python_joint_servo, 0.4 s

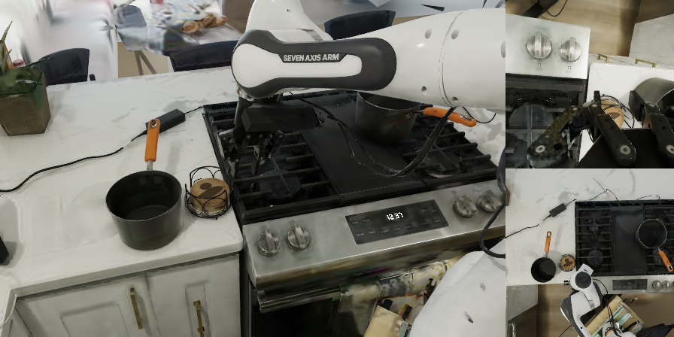R joints -9 -18 -7 -126 9 110 16, 463 -99 200, 8 17 -98, 58 79 19, 42. Camera 83 480 757, 41 -66 -62, -85 -53 1
arm.servo_j([-0.161, -0.322, -0.130, -2.192, 0.161, 1.919, 0.286])
arm.gripper.move(0.042)

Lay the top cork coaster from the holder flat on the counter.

arm.servo_j([-0.197, -0.254, -0.193, -2.312, 0.388, 2.302, 0.386])
